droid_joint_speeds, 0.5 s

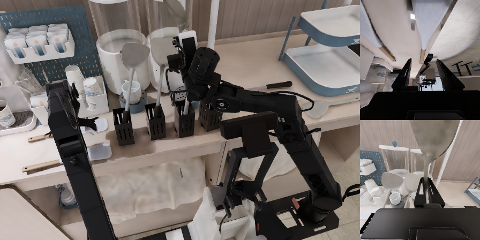R joints 56 128 -122 -20 -59 -19, 416 22 388, 99 -6 12, -8 -99 10, 8. L joints 9 133 -121 76 23 95, 382 460 81, -5 42 -91, -100 -7 2, 58. Camera -203 197 769, 65 -18 -74, -26 -96 0

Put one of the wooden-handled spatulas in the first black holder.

[0.01, 0.10, -0.17, 0.04, 0.01, -0.09, 1.00, 0.01, -0.03, 0.14, -0.13, -0.02, 0.00, 0.42]
